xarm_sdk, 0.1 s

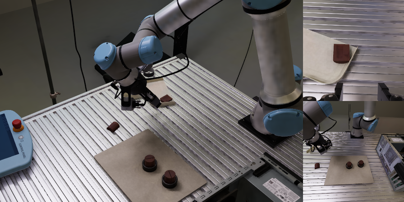R 296 -301 71, -56 0 -83, -1 100 0, 46. Camera 931 535 891, -47 -63 -62, -80 60 0
arm.set_servo_cartesian([296.0, -301.4, 70.9, 179.9, -34.3, -179.5])
arm.set_gripper_position(472)

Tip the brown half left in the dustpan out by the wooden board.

arm.set_servo_cartesian([268.7, -334.0, 72.0, 179.9, -40.1, -179.5])
arm.set_gripper_position(474)
